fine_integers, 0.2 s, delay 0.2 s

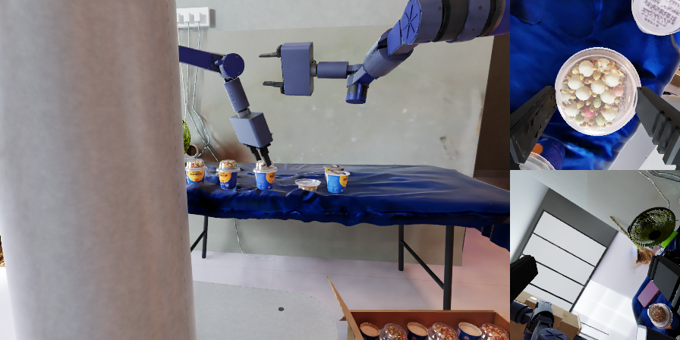R 496 -69 367, 23 97 7, 51 -6 -86, 82. L 409 -76 92, 27 -32 -91, -80 -60 -3, 53. Camera -411 -202 217, 97 18 -18, 18 -98 0
49630,-6875,36738,-15180,-2291,-6102,8157,40930,-7564,9155,26024,-13197,5823,5257

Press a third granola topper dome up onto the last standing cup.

49637,-6876,36737,-15181,-2298,-6091,8200,40851,-7748,8673,26031,-13212,5845,4903
